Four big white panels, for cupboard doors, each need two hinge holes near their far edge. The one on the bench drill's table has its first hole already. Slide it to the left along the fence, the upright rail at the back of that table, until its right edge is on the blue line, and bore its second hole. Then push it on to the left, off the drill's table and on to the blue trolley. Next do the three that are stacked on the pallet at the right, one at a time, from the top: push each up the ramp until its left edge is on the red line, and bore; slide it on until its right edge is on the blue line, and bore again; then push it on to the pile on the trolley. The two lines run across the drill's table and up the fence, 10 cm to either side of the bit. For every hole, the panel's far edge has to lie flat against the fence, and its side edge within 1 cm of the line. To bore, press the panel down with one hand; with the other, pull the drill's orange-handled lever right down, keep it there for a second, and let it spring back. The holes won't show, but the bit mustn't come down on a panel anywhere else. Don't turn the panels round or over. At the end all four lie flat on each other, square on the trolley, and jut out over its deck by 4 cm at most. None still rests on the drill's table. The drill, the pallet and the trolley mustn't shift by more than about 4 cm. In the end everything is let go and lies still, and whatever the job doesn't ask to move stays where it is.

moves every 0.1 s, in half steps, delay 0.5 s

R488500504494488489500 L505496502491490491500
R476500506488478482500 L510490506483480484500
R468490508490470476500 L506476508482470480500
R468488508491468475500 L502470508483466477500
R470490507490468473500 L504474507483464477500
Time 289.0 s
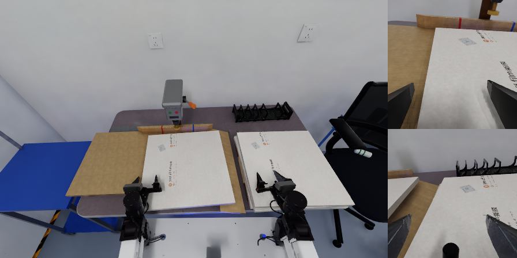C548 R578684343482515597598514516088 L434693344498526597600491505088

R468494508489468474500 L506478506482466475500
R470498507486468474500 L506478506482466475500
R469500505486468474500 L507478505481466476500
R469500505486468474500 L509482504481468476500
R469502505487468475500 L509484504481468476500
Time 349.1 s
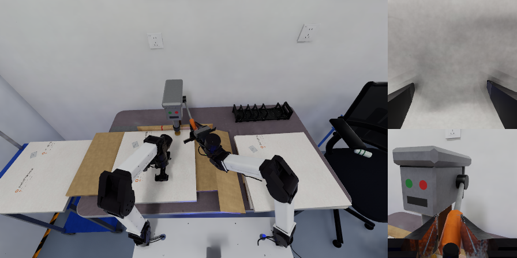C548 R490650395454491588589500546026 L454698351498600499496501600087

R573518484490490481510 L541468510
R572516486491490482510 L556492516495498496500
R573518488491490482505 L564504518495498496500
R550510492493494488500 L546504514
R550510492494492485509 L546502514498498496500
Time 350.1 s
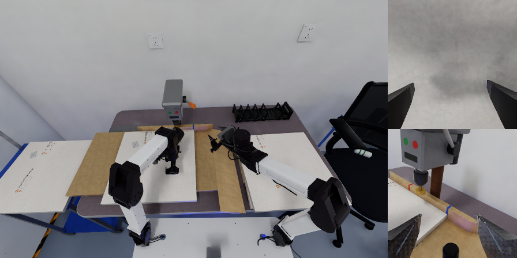C548 R517654383443523579578485561067 L467692357500600498497502600087

R575514487492490481505 L566504522497498495500
R550506492495492487500 L545506512495498496500
R549508490495492487505 L543506513495498496500
R560512489496490484505 L552504517
R574514486494488480500 L567506519495500496500
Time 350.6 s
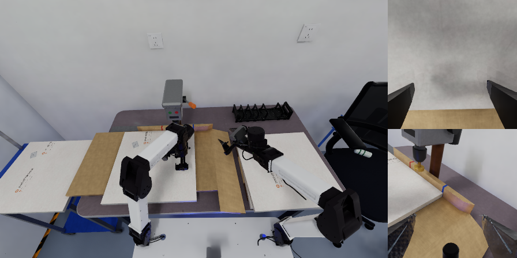C548 R531658381441537572571481567080 L479692362502600499496501600087

R548508488497490486500 L546506510
R547510486494490485500 L527528504
R559514487493490483500 L518550504
R573518484491490480500 L524564507496498497500
R547516486494490485500 L521548505
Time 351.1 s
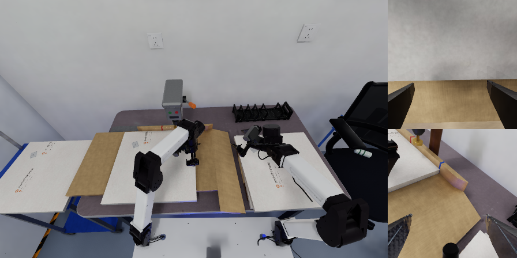C548 R547661378442549565564478574087 L493692368505600499496501600087

R547516486494488485500 L496524502
R558516485495488482500 L474510498
R572520482491488480500 L462504497
R549516485494490485500 L474502498
R548518484494488485500 L467504497
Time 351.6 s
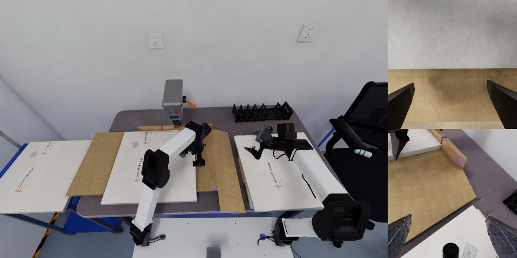C548 R561665375444560557556477579087 L499699370506600498495502600087

R558516485493486483500 L449506498
R572520482491488480500 L435506496498500508500
R548518484492490486500 L434510499499496514500
R551518484492490484500 L409514499498496522500
R562520485492488481500 L385516498496496527500
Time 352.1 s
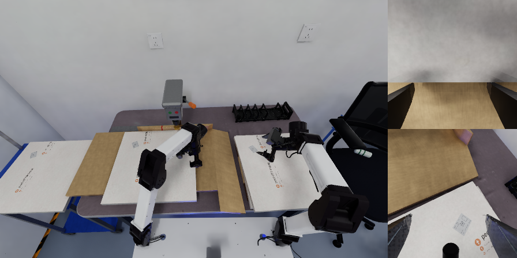C548 R574669372448570549547476585087 L495700370509600498495502600087

R576526480490488478500 L367518496496494531500
R550520483491490482500 L381522498497494533500
R550518483491490482500 L409520494495498521500
R561520483490488481500 L421518492494504514500
R577526479489488479500 L405518492495502516500
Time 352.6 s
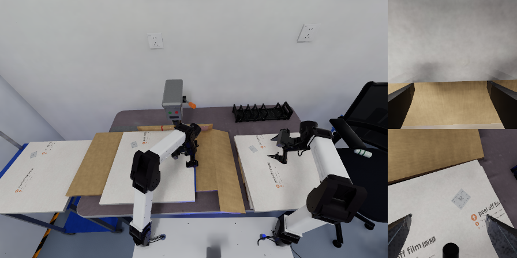C548 R588672369452578540537477590087 L491698369517598499498501600087

R551520482490490485500 L427518491494502514500
R551518482490490485500 L430518492494502514500
R560520481489488483500 L421518492496504514500
R576524477486488478500 L404518490495502516500
R551518482489490483500 L426518492496502514500
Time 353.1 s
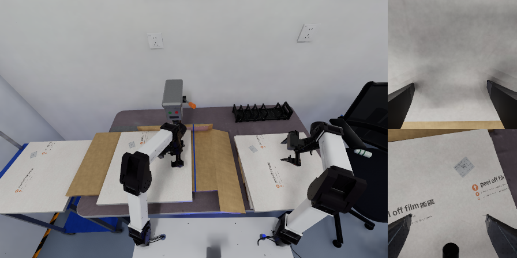C548 R603677366461587531527478594087 L470698369506600499494501600087

R551518482490490485500 L430518492496502514500
R500500500500500500500 L500500500500500500500
R500500500500500500500 L500500500
R496496502 L511502499
L498504501
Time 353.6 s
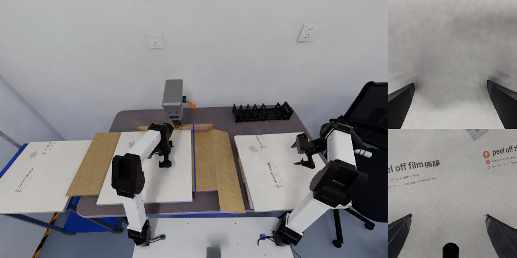C548 R618681363471593522517482597087 L455698369502600499493501600087

L500504500
L502504499
L502504499
R528512489494496492500 L522490499
R557520483490492485500 L546476501
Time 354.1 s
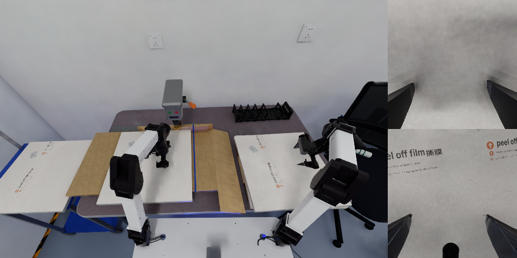C548 R621681363473594521515482597087 L452698369500600499493501600087

R575526478487490480500 L561466499
R551516484490490485500 L541480496
R549516485490490485500 L543498495495500498500
R559518482489488483500 L558508498
R574524477487488480500 L577510500
R552516483491492487500 L554506499
R553516485492490486500 L551506498496498497500
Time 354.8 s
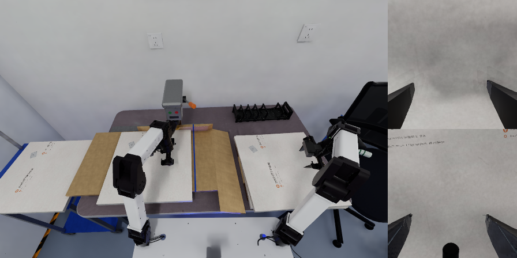C548 R630685360480597515509487599087 L460693369501600501494499600087

R562518485489488483500 L559506500
R576524482486488478500 L578510497495500496500
R554518487490492485500 L553510497494500497500
R554516491494494489500 L551508498494498497500
R563518496498496492500 L561508499
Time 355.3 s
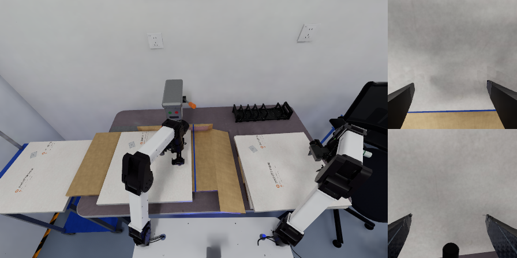C548 R642689357489599507502493600087 L473693369501600500495501600087

R573524493497496490500 L574510494
R554518494496496493500 L554510494
R542514498497498495500 L520508496
R538512500 L504508498
R537514496 L501508497
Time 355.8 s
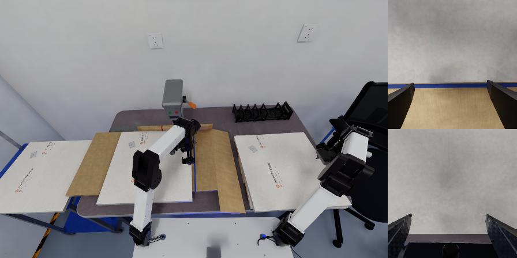C548 R657693354500600500495500600087 L487693370503600499495501600087

R528512494 L501508497
R522510495 L501508497
R518508495497498499500 L501508497
R516508496 L501508497
R514508497 L501508497
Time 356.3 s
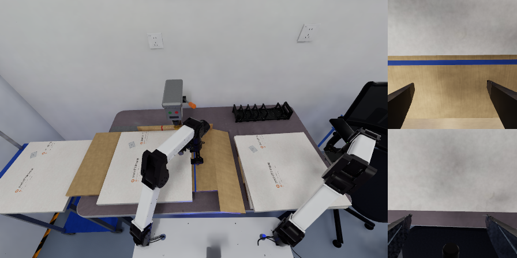C548 R669697354504600500494501600087 L496693370503600498495502600087

R514508497 L501508497
R515508494497500499500 L501508497
R511506494 L499506498
R504506495
R501504497
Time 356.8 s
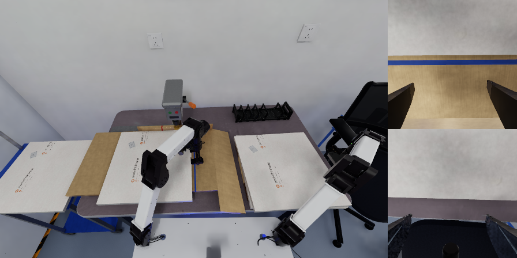C548 R674698354505600500493501600087 L496693370503600498495502600087

R501504497
R501504497
R501504497
R501504497
R501504497
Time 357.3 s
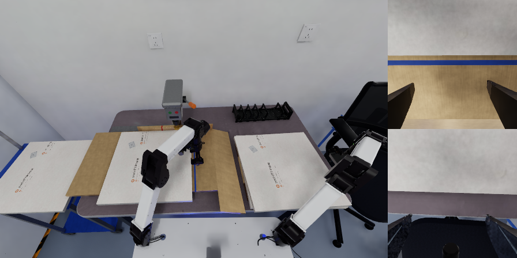C548 R677699354505600500493501600087 L496694370503600497495503600087

R501504497
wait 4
L501498502
L499498503
L499496503
L501494502
L500494500
L500496500
L500496500
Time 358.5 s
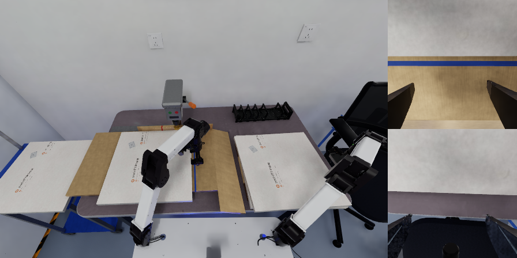C548 R677700353505600499493502600087 L496694370503600497495504600087

L500496500
hold
L500496500
hold
L502496499
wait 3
L500516500
L500532500
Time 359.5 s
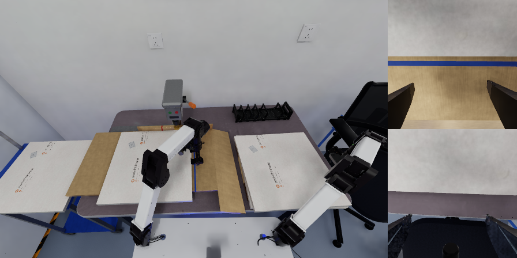C548 R677700353505600499493502600087 L496694370503600497494504600087

L500542500
L502540504
L477520503
L452502503
L428496502
L424496502
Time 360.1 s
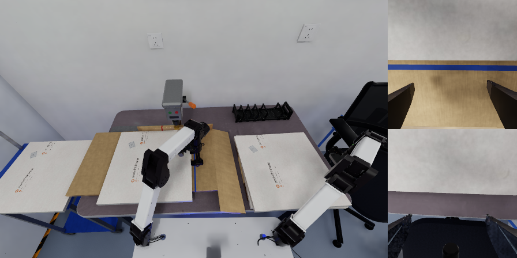C548 R677700353505600499493502600087 L495698369502600496494505600087

L435498501503500510500
L410502501501494520500
L385508500501494527500
L364508500500494530500
L376512501500494534500
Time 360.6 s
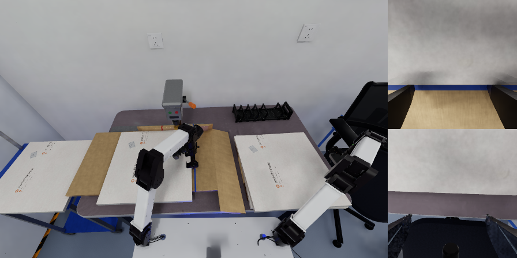C548 R677700353505600499493502600087 L490702369509600496497504600087

L375512499501494536500
L372514498500496534500
L360512497500496534500
L376512498500496534500
L376510496499496537500
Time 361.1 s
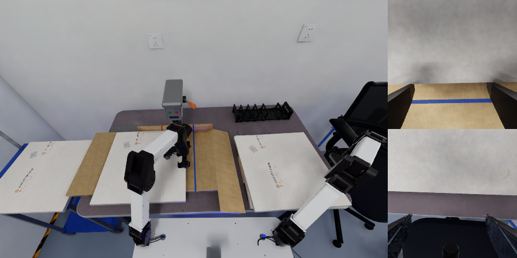C548 R677700353505600499493502600087 L480700369514599497498504600087

L375508494500496534500
L364506496500496534500
L380508496498496535500
L377508495499496537500
L375506492500496534500
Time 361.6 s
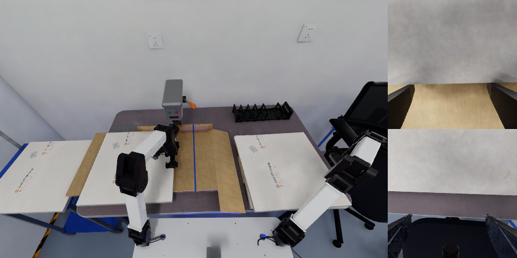C548 R677700353505600499493502600087 L466700368511599497497503600087

L363504494500496534500
L379504494498496535500
L381504493498496535500
L380502492499498532500
L369502493498498530500
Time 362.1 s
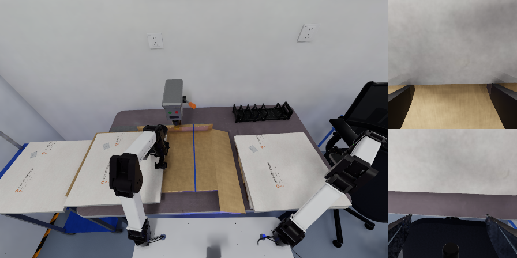C548 R677700353505600499493502600087 L450701368506600497497503600087

L384502491497496533500
L383502492497498533500
L381500493498498530500
L372500494498498530500
L385500493497496533500
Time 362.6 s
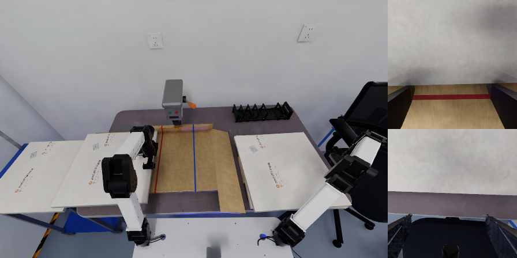C548 R677700353505600499493502600087 L436701368503600497496503600087

L384498494497498533500
L381496493498498530500
L370496495498498530500
L386496495498496530500
L385496493497496533500
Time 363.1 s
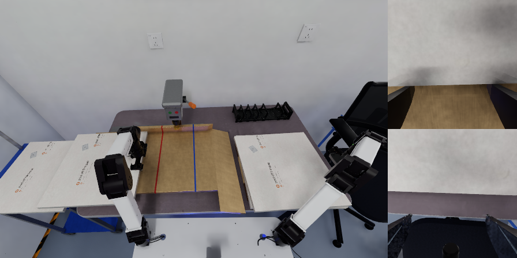C548 R677700353505600499493502600087 L419702367499600497496503600087

L383494492498498530500
L378492492498498530500
L372492494498496530500
L375490494498496530500
L378488492498496530500
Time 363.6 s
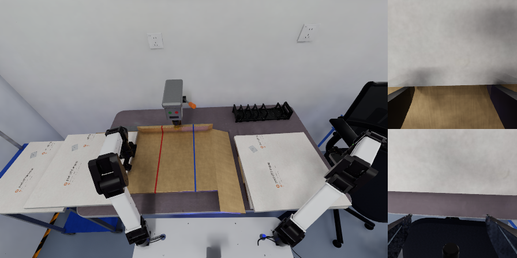C548 R677700353505600499493502600087 L404702366494600497496503600087

L379486490496498531500
L379486490495498530500
L378488488495498530500
L382492486496496527500
L392490489496498522500
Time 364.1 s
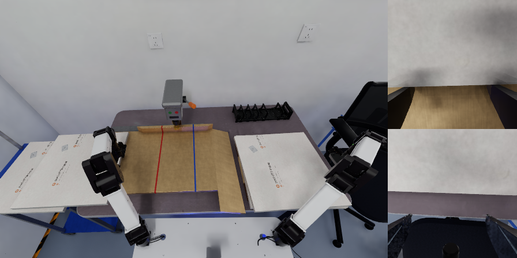C548 R677700353505600499493502600087 L388702366492600497496502600087

L394488493499498523500
L393490491498498526500
L386488490497496529500
L403488493499496528500
L400486490497496529500
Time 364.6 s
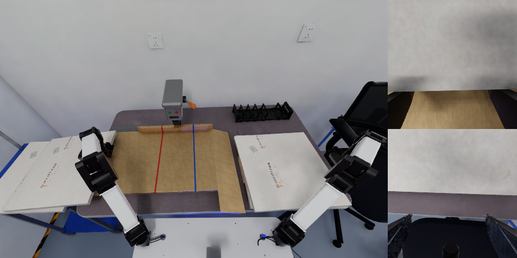C548 R677700353505600499493502600087 L371702365485599496496503600087

L393484491498496530500
L382486491497496533500
L401484489498496530500
L403484488497494533500
L410486489496496534500
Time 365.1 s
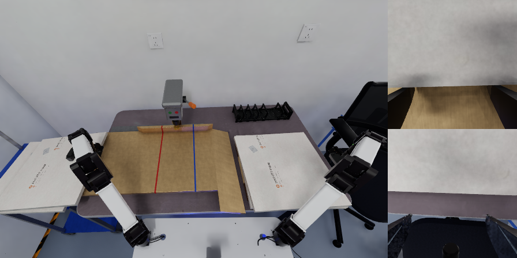C548 R677700353505600499493502600088 L354702365479598496497503600087

L411486491498494535500
L423486491498494530500
L426486489497494529500
L430486488497494529500
L433486488496494527500
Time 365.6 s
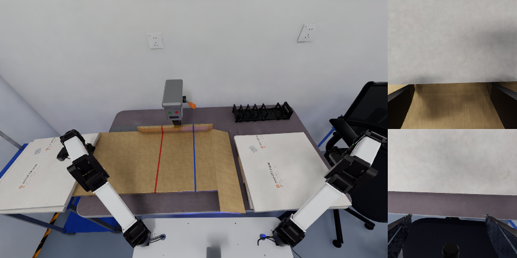C548 R677700353505600499493502600088 L340702365470595496497503600087

L433486488496494527500
L436488486498494526500
L438488486497494524500
L460494492499498514500
L476498502498500510500
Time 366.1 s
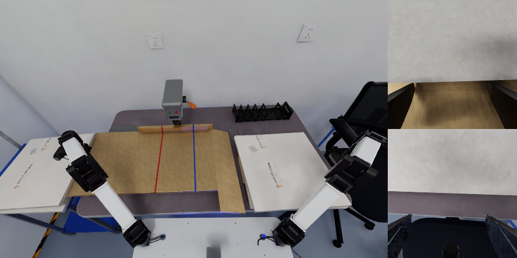C548 R677700353505600499493502600088 L333702365463593497497502600087

L482496505500500509500
L487496505501500506500
L490496503
L490496503
L490496503
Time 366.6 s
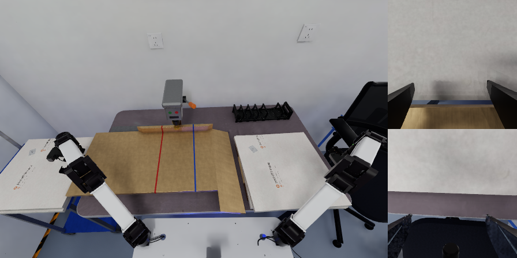C548 R677700353505600499493502600088 L323701362453588494494504600087

L492498502
L494498501
L492498502
L494498501
L494498501
L492498502
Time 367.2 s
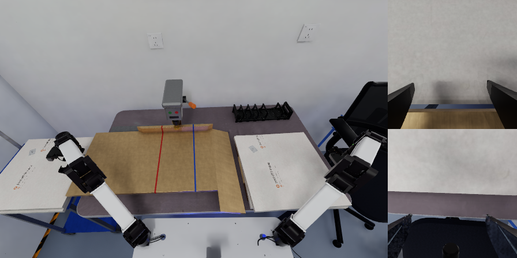C548 R677700353505600499493502600088 L322701362451587494494503600087

L494498501
L494498501
L494498501
L494498501
L494498501
L494498501
L494498501
L494498501
L494498501
L494498501
L494498501
L496498500
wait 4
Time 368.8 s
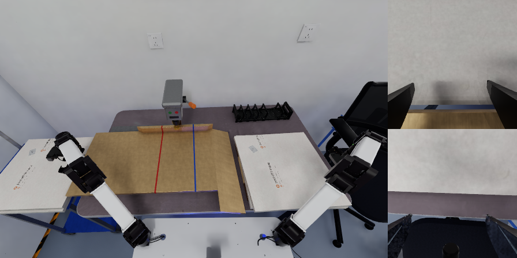C548 R677700353505600499493502600088 L322701363451587494494503600087

hold
R500498496501500502500
R499498494
R500498496
R501496497
R499496498
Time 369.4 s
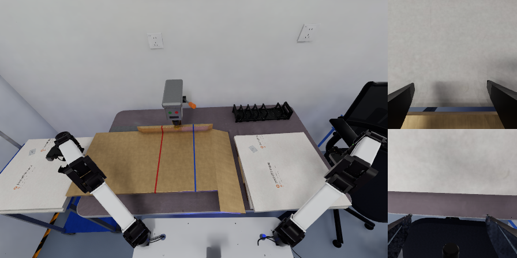C548 R677700353505600499493502600088 L322701363450587494494503600087

hold
hold
R500494500
R500494500
R502494499
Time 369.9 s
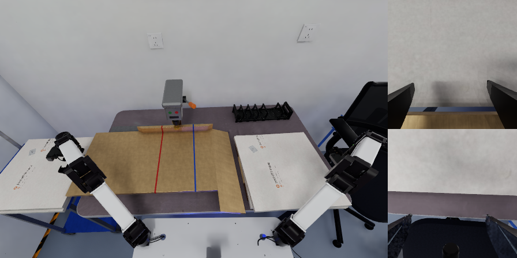C548 R677700353505600498493502600088 L322701363450587494494503600087

R502496499
hold
hold
hold
R498518501501500506500 L522482495501500497500
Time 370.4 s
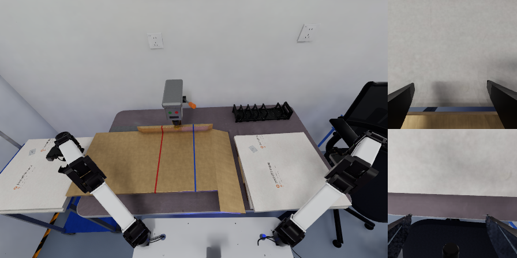C548 R676700353504600499493502600088 L322701363450587494494503600087

R496538500500500513500 L547464491501500493500
R495548498500500516500 L552458495500500491500
R476532497497500515500 L562470497501500488500
R458512498499500514500 L573484493501500486500
R454502499498500513500 L568488496502500487500
R453496500499500512500 L569492497503500489500
R443498499500500516500 L575500496502498487500
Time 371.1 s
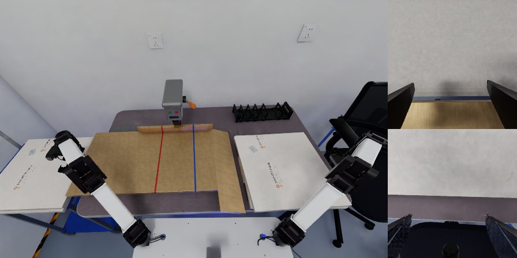C548 R676703353500600500493500600088 L326696361451587494494504600087

R437500497498498522500 L569500497502498487500
R408502497497500529500 L567498498502498487500
R384502499496500536500 L568500496502498487500
R363502503498500542500 L574498494502500487500
R359504507500500538500 L572498495502500487500
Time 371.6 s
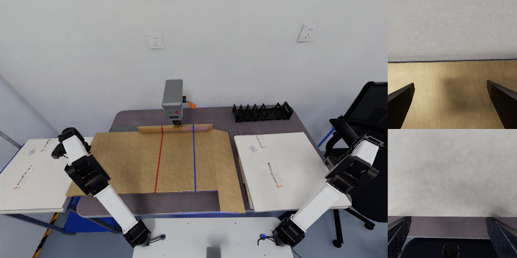C548 R672705352495600499495500600088 L341692359458590494495505600087

R359504507501502531500 L570498495502498487500
R369500509502502524500 L570500495502498487500
R404498511503502519500 L550500496502498490500
R410498510503502519500 L550500496502498490500
R389498509502502521500 L558500494502498490500
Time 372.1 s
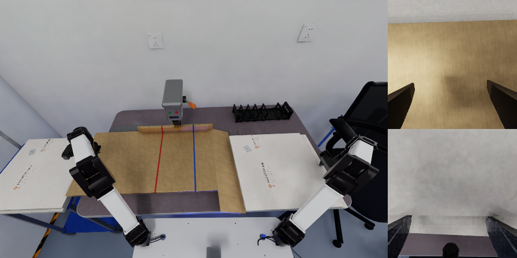C548 R660705350489599498497502600088 L357691358465593495496504600087

R360500509502502529500 L571498496501498488500
R361500511502502538500 L551498498502498490500
R349502510501502545500 L549500494500498491500
R346504509500502543500 L559500491500498491500
R336502511502502542500 L571498494501498488500
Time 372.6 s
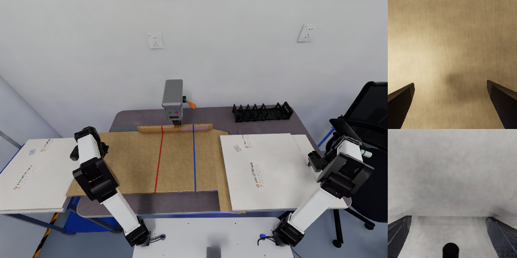C548 R647705350489599498498502600088 L368690357470595495496504600087

R354502507500500543500 L551498493502498490500
R357502508500500543500 L548500492501498488500
R371502510501498531500 L559500491499498489500
R377498511502498524500 L573498493500498487500
R400498508502498524500 L551498493500498491500
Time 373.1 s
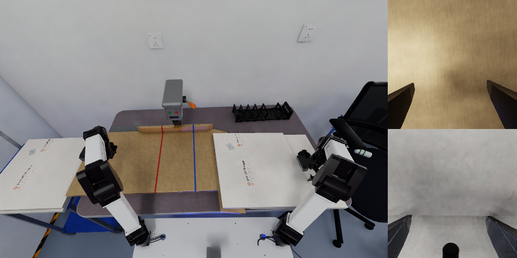C548 R634705352496600499498501600088 L382689356475597496497503600087

R398496509502498524500 L548498492500496491500
R390496511502498521500 L558498490499498489500
R373496513501496522500 L571496489500498487500
R389498509502498529500 L550498492499498489500
R390498511502498529500 L550500492498496492500
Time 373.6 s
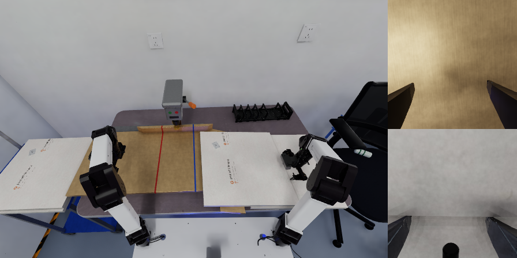C548 R614706354487599498498502600088 L395688355481598497497503600087

R389496514502498524500 L558498490497496490500
R375496517502496524500 L570496487498498488500
R389496514502496529500 L548498488499498489500
R389494514503498530500 L551500489499498489500
R383496515502498526500 L558498490499496489500
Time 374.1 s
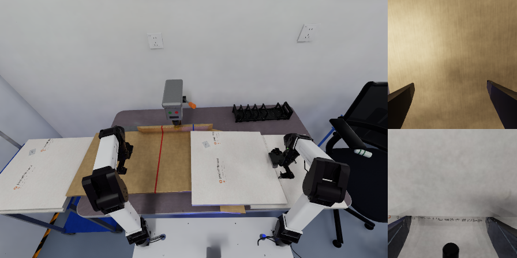C548 R601706356488599498497502600088 L405688354487599497498502600087

R369496518502496526500 L571498489499498489500
R383496515503496530500 L549498490498496492500
R384494512502496533500 L551502489496496493500
R380490512500496530500 L562506489496496493500
R371488512500496530500 L571506489497498490500
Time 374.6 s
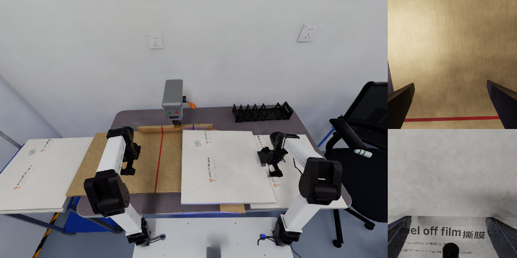C548 R587706358491600497497503600088 L418687353492600498498502600087

R369484509503496535500 L572510491498496492500
R379480508501496536500 L569512493
R392482506500496534500 L565512495
R407490500497496533500 L538508495
R419492498497496529500 L531510495
